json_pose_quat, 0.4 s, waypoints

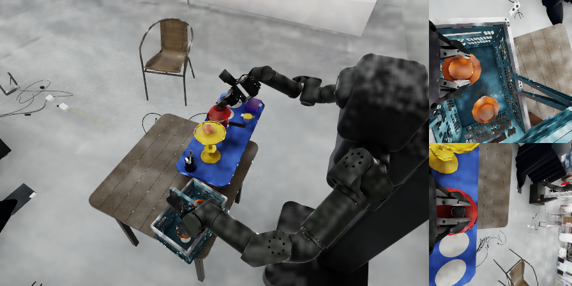R 613 -204 319, 71 1 -71, 2 -100 1, 25. L 526 386 130, 33 -16 -93, -43 -90 1, 47. Camera 228 750 1192, 26 -60 -75, -92 -39 0
{"right": {"position": [0.613, -0.204, 0.319], "rotation": [0.001, 0.923, 0.014, 0.384], "gripper": 0.025}, "left": {"position": [0.526, 0.386, 0.130], "rotation": [0.044, 0.958, -0.214, 0.184], "gripper": 0.047}}

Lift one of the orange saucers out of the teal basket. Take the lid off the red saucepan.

{"right": {"position": [0.566, -0.176, 0.346], "rotation": [-0.019, 0.920, 0.043, 0.389], "gripper": 0.000}, "left": {"position": [0.511, 0.405, 0.230], "rotation": [0.111, 0.938, -0.221, 0.242], "gripper": 0.000}}
